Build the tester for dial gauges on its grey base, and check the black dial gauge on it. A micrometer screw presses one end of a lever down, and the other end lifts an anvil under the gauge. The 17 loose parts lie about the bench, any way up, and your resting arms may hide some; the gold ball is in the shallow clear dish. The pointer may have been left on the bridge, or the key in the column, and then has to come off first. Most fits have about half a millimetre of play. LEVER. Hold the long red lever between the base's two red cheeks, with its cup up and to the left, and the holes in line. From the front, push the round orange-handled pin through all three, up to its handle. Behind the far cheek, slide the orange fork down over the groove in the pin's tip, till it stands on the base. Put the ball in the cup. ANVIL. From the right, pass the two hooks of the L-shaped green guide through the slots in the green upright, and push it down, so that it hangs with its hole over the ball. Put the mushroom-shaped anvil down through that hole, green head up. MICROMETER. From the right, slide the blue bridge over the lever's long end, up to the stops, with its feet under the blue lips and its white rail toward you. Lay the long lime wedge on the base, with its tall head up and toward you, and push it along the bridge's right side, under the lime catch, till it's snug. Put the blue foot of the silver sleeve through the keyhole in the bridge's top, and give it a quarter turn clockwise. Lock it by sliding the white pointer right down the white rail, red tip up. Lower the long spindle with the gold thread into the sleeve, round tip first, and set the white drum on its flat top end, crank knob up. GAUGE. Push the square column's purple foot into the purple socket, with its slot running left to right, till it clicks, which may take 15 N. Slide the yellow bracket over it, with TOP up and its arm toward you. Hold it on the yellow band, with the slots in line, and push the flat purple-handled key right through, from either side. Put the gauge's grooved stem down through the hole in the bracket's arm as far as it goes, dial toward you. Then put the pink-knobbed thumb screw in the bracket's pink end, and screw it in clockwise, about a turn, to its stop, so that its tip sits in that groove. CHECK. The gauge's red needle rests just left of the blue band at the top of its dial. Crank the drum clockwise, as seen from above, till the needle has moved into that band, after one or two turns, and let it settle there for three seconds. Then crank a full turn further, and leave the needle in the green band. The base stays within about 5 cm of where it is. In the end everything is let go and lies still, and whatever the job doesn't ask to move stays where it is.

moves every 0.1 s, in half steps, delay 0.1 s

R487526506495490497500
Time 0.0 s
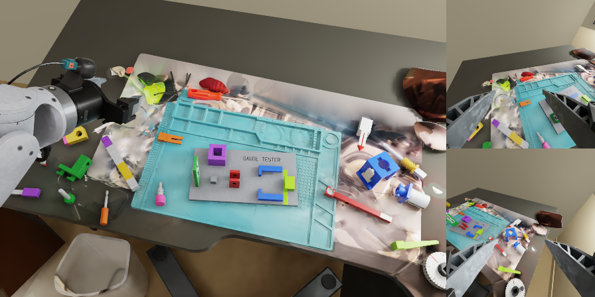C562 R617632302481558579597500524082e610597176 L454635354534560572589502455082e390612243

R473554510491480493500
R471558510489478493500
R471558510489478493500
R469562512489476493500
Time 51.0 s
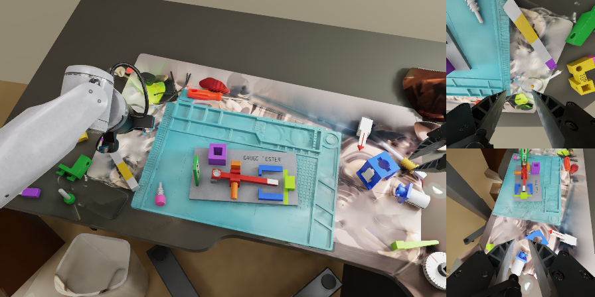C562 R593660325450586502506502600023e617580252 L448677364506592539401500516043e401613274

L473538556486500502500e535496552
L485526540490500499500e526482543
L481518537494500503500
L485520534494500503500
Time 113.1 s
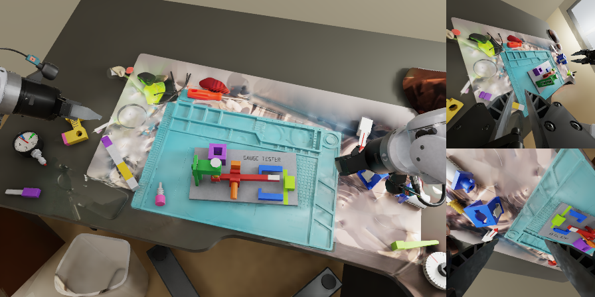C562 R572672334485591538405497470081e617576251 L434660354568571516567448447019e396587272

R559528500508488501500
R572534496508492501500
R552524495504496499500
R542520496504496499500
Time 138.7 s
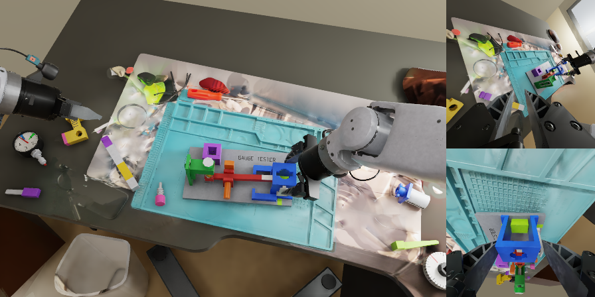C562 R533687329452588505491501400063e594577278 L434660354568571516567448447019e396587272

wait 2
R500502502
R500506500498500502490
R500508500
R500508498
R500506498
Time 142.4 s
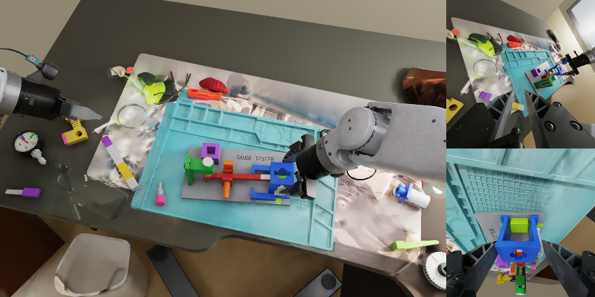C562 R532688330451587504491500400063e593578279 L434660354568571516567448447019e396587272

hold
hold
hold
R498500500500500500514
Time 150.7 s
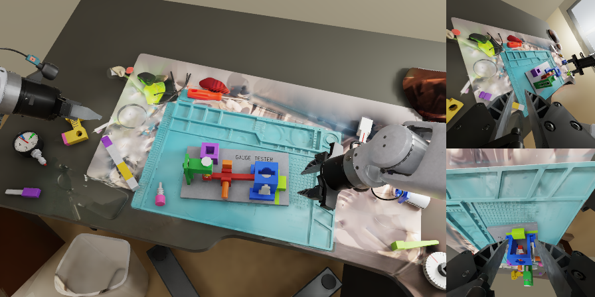C562 R545685324451585520467503405045e606574266 L434660354568571516567448447019e396587272

R567508456505540505500
R562506455505540505500
R562508453503540506500
R562508455503538506500
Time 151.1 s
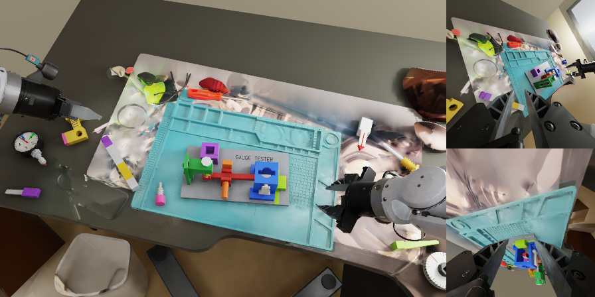C562 R556686316455582536443505418045e616575251 L434660354568571516567448447019e396587272

R562508455503538506500
R562508455505540505500
R560508455505540505500
R558508454505538505500
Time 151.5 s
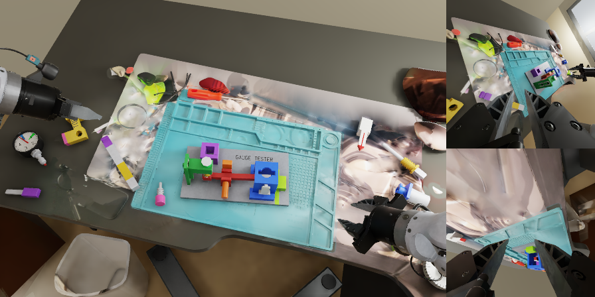C562 R568687308464579550423505436045e623580232 L434660354568571516567448447019e396587272

R558506456505538505500
R557504458505540507500e466672266
R549496471510542511500e442662284
R562494469513546508500e423654280
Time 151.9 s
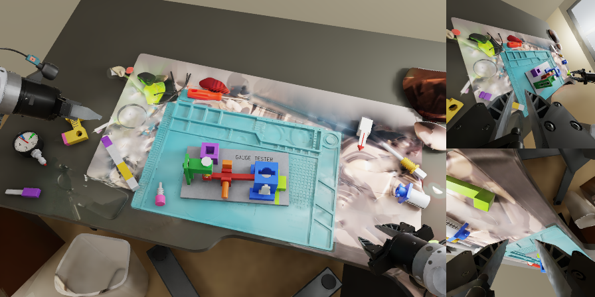C562 R577689300473577557412504453045e625586214 L434660354568571516567448447019e396587272

R571498458511552509500e409660266
R573498456511552507500e398666256
R571498458509548507500e389674251
R552496471509538505500e389680263
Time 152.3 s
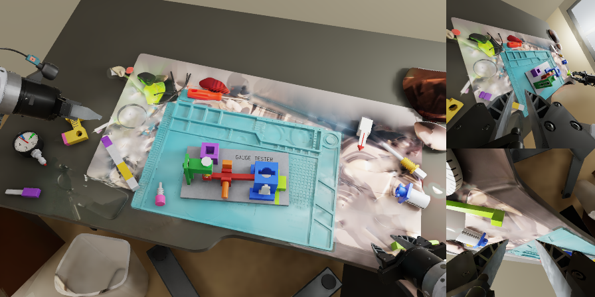C562 R585690294483574565404502471045e624584209 L434660354568571516567448447019e396587272

R541498476506528503500e385688266
R524498487504516501500e382692274
R518502487500512500500e378694277
R514508482498510502500e376698273
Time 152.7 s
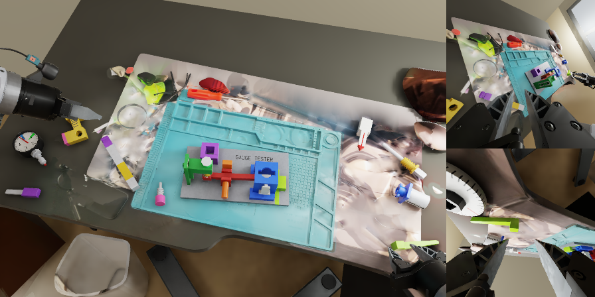C562 R592689291492571570401501487045e623582205 L434660354568571516567448447019e396587272

R510508483498506502500e374702271
R510510483498506500500e371704267
R510508486e369706264
R508508487498506500500e364708262
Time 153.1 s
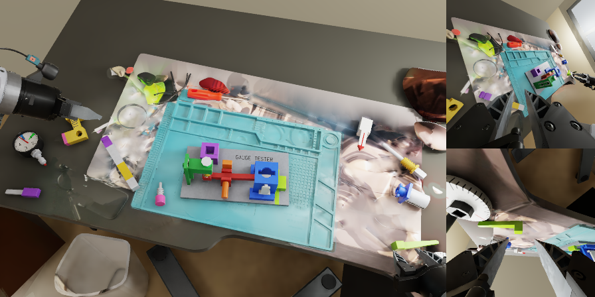C562 R594689290494571570400500491045e623581205 L434660354568571516567448447019e396587272

R510508486498506500500e362710259
R506508487e362710259
R503506490e362712259
R501506492e362714259
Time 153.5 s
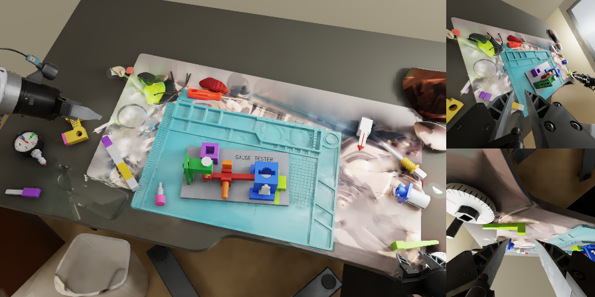C562 R595689289496571571400500494045e623581204 L434660354568571516567448447019e396587272

R499506494e362714259
R499506494e362714259
R499506494e362714259
R499504496e362714259
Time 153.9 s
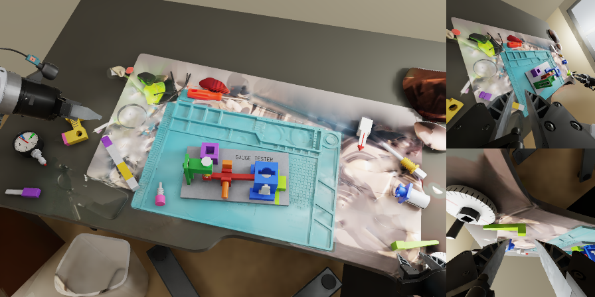C562 R595689288496571570400500494045e623581205 L434660354568571516567448447019e396587272

Re362714259
Re362714259
Re362714259
Re362714259
R500514512504502499492
R499524522506504499492
R495526521504504499495
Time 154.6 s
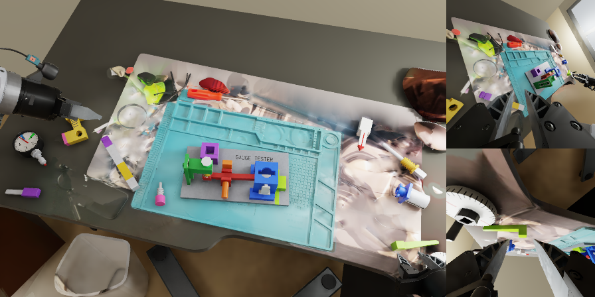C562 R596692290498570572400501496038e624583206 L434660354568571516567448447019e396587272

R494516515
R496512513
R500512512
R500510514
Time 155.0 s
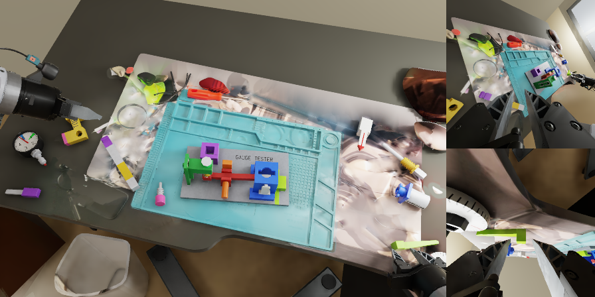C562 R595695292498570572400501496038e624588208 L434660354568571516567448447019e396587272

R500506514
R500504512
R502504512
R502506512
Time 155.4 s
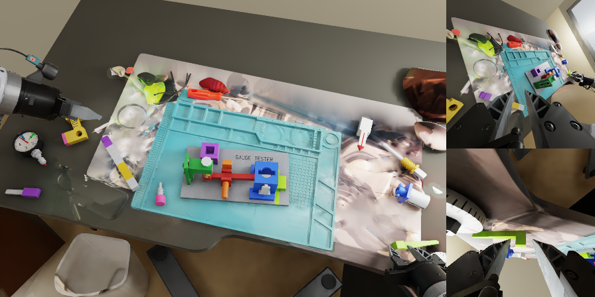C562 R595697294498570572400501496038e624591209 L434660354568571516567448447019e396587272

R502506512
R499502508
R500502502500502500462
R500502500500502500462
